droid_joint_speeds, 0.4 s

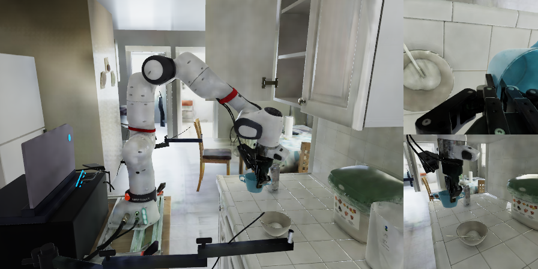R joints -6 3 -9 -130 20 127 -30, 499 -77 175, -2 26 -97, -4 96 26, 4. Camera 130 -1042 646, 12 96 -24, 99 -12 0

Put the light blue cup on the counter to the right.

[-0.29, 0.52, -0.15, 0.73, 0.04, -0.36, -0.47, 1.00]
